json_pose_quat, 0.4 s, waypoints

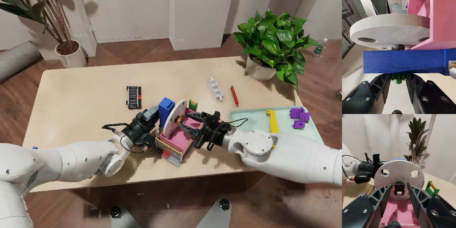R 473 -54 146, 57 78 -27, 81 -58 3, 35. L 538 40 129, 71 -70 0, 1 1 -100, 27. Camera 83 16 816, 53 -2 -85, -5 -100 0
{"right": {"position": [0.473, -0.054, 0.146], "rotation": [0.264, -0.704, -0.372, -0.545], "gripper": 0.035}, "left": {"position": [0.538, 0.040, 0.129], "rotation": [0.275, -0.268, 0.654, -0.652], "gripper": 0.027}}

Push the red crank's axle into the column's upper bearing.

{"right": {"position": [0.473, -0.055, 0.149], "rotation": [0.265, -0.701, -0.372, -0.547], "gripper": 0.036}, "left": {"position": [0.540, 0.044, 0.128], "rotation": [0.278, -0.267, 0.654, -0.651], "gripper": 0.029}}
